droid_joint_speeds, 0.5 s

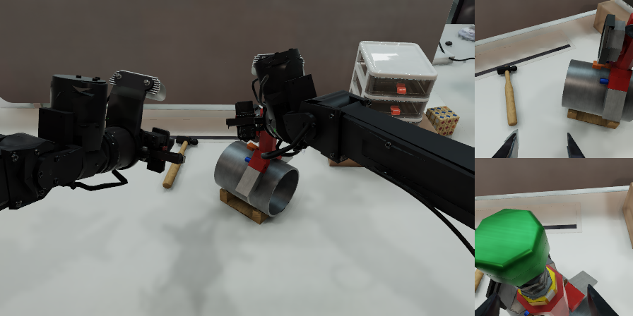R joints 32 115 106 -22 22 13, 531 -58 232, 86 8 -50, 9 -100 0, 63. L joints -20 88 71 -8 3 3, 451 125 238, 81 -37 -46, -41 -91 0, 34. Camera -43 1 606, 77 0 -63, 0 -100 0

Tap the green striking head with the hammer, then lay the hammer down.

[-0.08, -0.48, -0.46, 0.04, -0.35, -0.22, 0.26, 0.12, 0.78, 0.52, -0.03, -0.09, -0.07, 0.62]
